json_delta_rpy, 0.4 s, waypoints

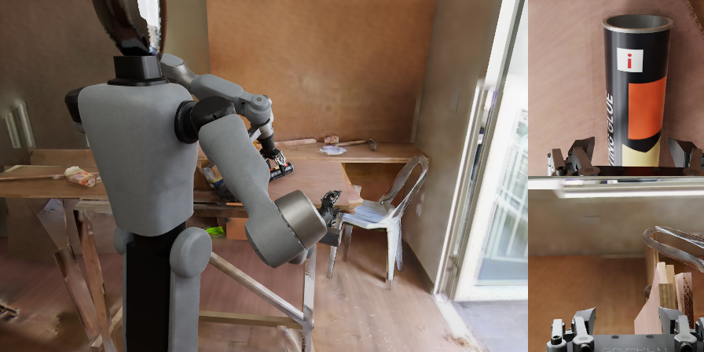R 363 -425 92, 100 -10 0, 0 0 -100, 59. L 540 -118 76, 36 -10 -93, 26 97 -1, 69. Camera -651 -678 572, 83 43 -36, 46 -89 -1

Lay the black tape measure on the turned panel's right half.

{"right": {"position": {"x": -0.5, "y": 0.0, "z": 0.3}, "rotation": {"roll": 0.2, "pitch": -0.1, "yaw": -0.1}, "grip": 0.59}, "left": {"position": {"x": -23.7, "y": 26.3, "z": 66.8}, "rotation": {"roll": 0.3, "pitch": 0.1, "yaw": 0.7}, "grip": 0.79}}
